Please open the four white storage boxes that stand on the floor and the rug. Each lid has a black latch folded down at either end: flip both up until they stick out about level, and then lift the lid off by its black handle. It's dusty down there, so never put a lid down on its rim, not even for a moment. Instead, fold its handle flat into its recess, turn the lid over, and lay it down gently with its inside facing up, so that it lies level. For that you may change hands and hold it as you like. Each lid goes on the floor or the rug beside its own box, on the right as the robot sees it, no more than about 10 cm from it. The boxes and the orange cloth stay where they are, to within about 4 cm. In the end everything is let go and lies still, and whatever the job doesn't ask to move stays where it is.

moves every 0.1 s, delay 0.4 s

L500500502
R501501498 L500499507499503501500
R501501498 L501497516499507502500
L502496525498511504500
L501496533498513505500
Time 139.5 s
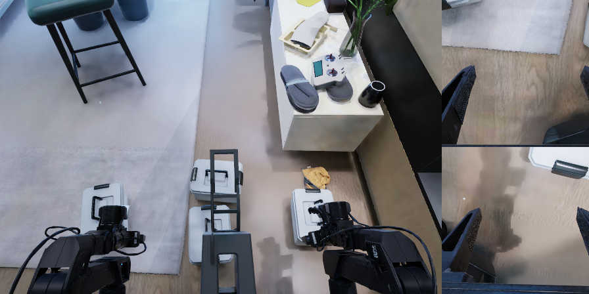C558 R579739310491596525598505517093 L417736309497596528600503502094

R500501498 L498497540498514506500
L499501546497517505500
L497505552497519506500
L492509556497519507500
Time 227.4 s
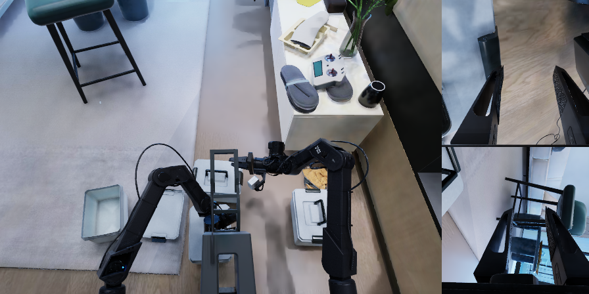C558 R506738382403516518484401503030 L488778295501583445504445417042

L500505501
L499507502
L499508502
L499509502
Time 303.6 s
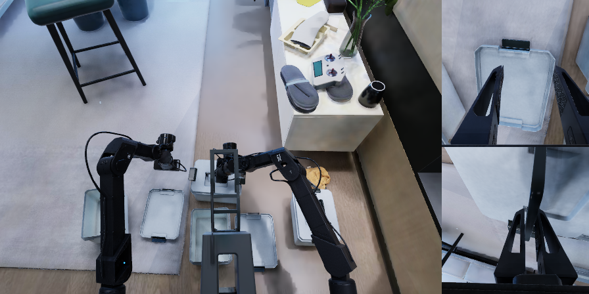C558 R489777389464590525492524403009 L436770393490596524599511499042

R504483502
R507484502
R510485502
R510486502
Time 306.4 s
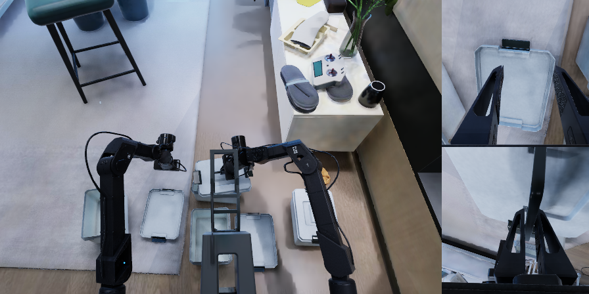C558 R498767384457589513523525406009 L436770393490596524599511499042

R530501477497469505491
R532497476496470506491
R533492476495472507491
R533488475495474509491
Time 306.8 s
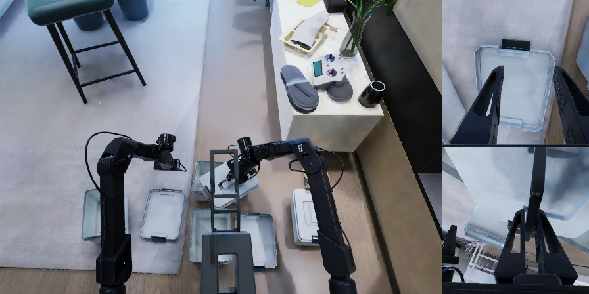C558 R506769377452587493561527425009 L436770393490596524599511499042

R533484475494477510491
R532481476493480511491
R529478478493482511491
R526477481494485511491
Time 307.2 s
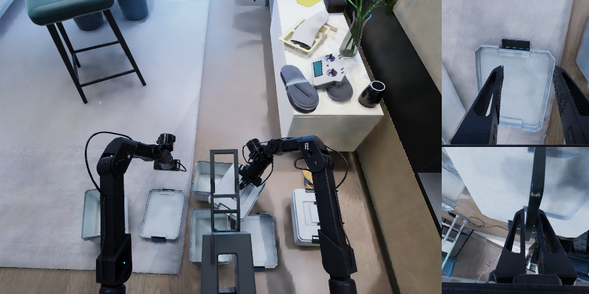C558 R518766366450580467583533456009 L436770393490596524599511499042

R523476483495488511491
R520477485495491510491
R516479488495493509491
R513482490495495507491
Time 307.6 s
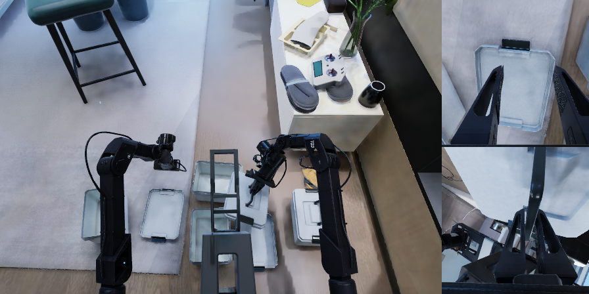C558 R529757357449567447586546476009 L436770393490596524599511499042

R509487494496497505491
R506491497498498503491
R503496499
R501498500
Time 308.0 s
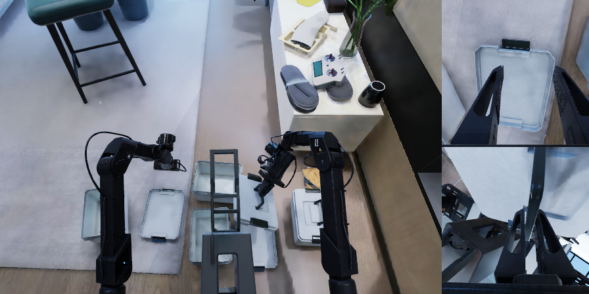C558 R535749352447556437581557483009 L436770393490596524599511499042

hold
hold
hold
hold
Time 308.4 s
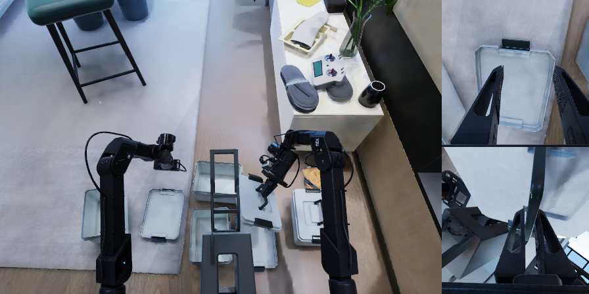C558 R537747351446554435579559483009 L436770393490596524599511499042

hold
hold
hold
L504501499500499498500
L516503495499499492500
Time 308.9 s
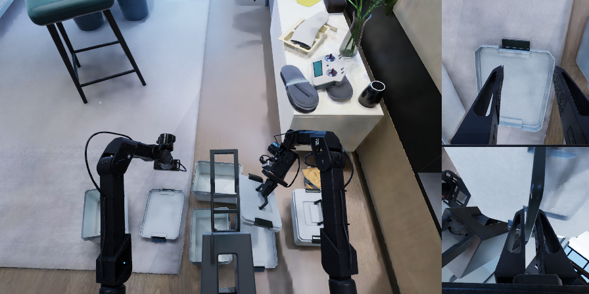C558 R537747351446554435579559483009 L436770393490596524599511499042

L534505488498499484500
L551505480496498477500
L563502473494497471500
L571496467493498467500
L575488462491498465500
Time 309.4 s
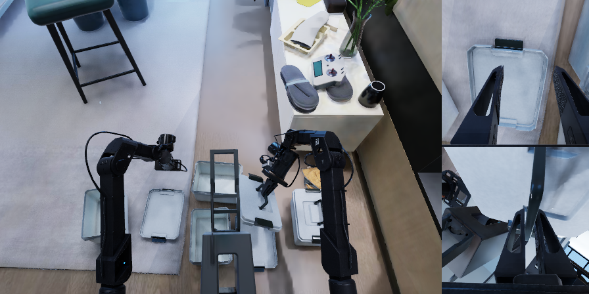C558 R537747351446554435579559483009 L441771392500597524600500500042

L575479456488498463500
L571470453486499463500
L563463452485501466500
L554460454484502468500
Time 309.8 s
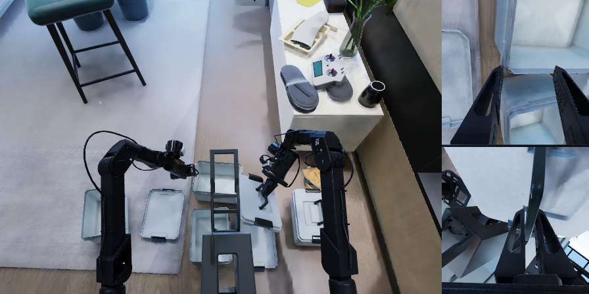C558 R537747351446554435579559483009 L469770381542589517590456507042

L544460458485502472500
L532464465487503477500
L522470472490503483500
L512482483494502490500
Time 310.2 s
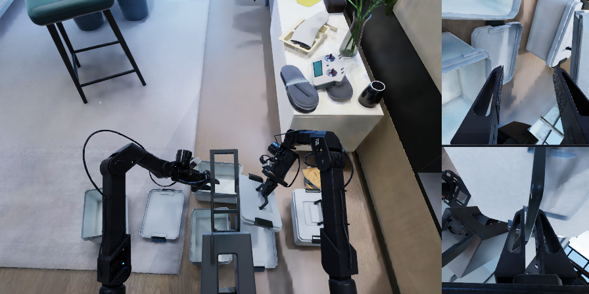C558 R537747351446554435579559483009 L495756364581558502557420520042

L506491492498501495500
L502497498
L501498500
hold
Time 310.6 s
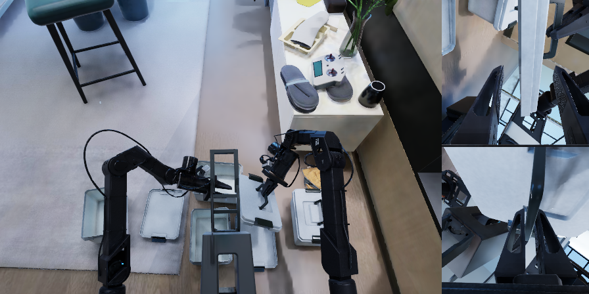C558 R537747351446554435579559483009 L505744353593536493537412530042

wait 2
L504500499499500500525
L507502499499500500525
L508503499500500500514
L508503500
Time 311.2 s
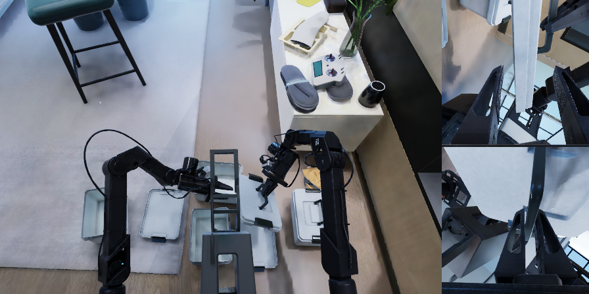C558 R537747351446554435579559483009 L505744353593535493536412530042

L508503500
L508503500
L508503501
L508503501
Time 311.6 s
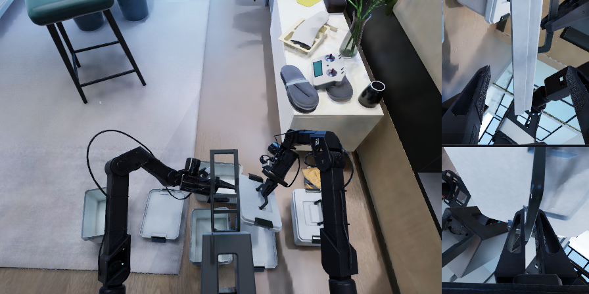C558 R537747351446554435579559483009 L508744352594534492535412531067

L506503501
L505503500
L505502501
L506502501
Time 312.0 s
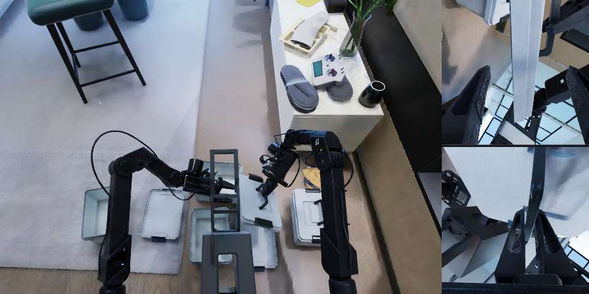C558 R537747351446554435579559483009 L511745352594534492535411531067

L505502501
L505502501
L505502501
L504502501
